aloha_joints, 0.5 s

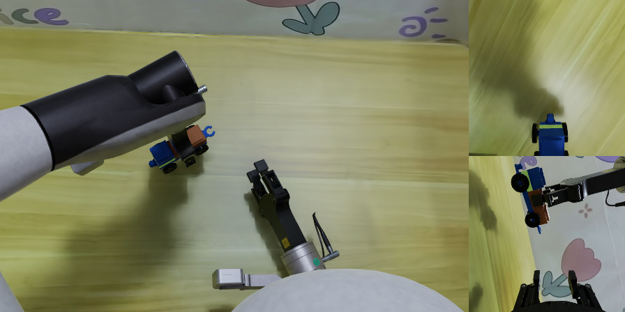R joints -16 16 -41 -99 -71 16 -19, 375 17 94, 91 42 0, 10 -22 97, 39. L joints -101 30 121 -87 94 -63 12, 428 151 98, 0 0 -100, 87 50 0, 30. Camera 112 61 1087, 29 0 -96, -1 -100 0
[-1.756, 0.516, 2.108, -1.525, 1.641, -1.093, 0.202, 0.43, -0.278, 0.276, -0.722, -1.735, -1.243, 0.273, -0.336, 0.56]

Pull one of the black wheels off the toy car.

[-1.831, 0.473, 2.212, -1.526, 1.567, -1.026, 0.201, 0.37, -0.119, 0.187, -0.849, -1.578, -1.469, 0.358, -0.245, 0.56]
